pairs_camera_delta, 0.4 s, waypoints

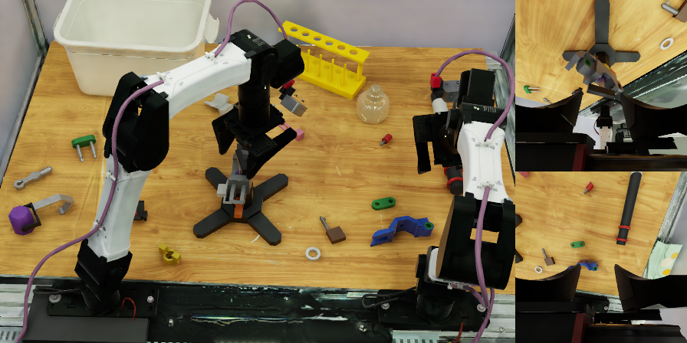R 350 -16 1375, -8 10 99, 99 -11 9, 67. L -33 -26 1383, 0 64 77, 65 58 -49, 79. Camera 1199, 0 -64 -77

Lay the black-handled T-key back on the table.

R: position x=+0 y=+0 z=+0 | L: position x=+1 y=+1 z=+0 rotation rx=-1.0 ry=-36.9 rz=-42.7 grip=+1
